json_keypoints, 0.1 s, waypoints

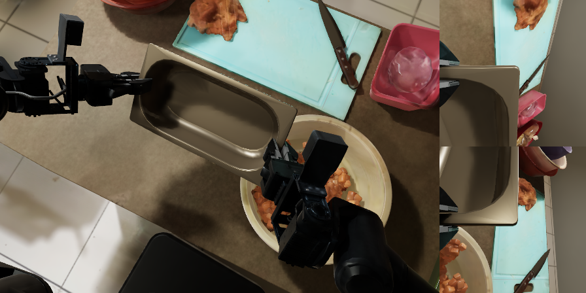R 420 6 251, 64 40 -66, 32 -91 -25, 16. L 421 321 216, 64 -57 -52, -32 -81 49, 17. Camera 224 25 902, 22 12 -97, 49 -87 0
{"right": {"points": [343.3, -41.9, 330.3, 414.0, 23.0, 255.9, 425.5, -10.3, 246.8]}, "left": {"points": [345.2, 388.9, 278.3, 415.5, 305.6, 224.7, 427.4, 335.4, 206.7]}}

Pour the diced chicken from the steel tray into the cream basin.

{"right": {"points": [350.3, 3.7, 328.4, 412.0, 65.3, 245.3, 418.2, 47.3, 239.1]}, "left": {"points": [333.3, 435.6, 275.9, 405.2, 360.7, 215.0, 411.0, 377.0, 205.0]}}
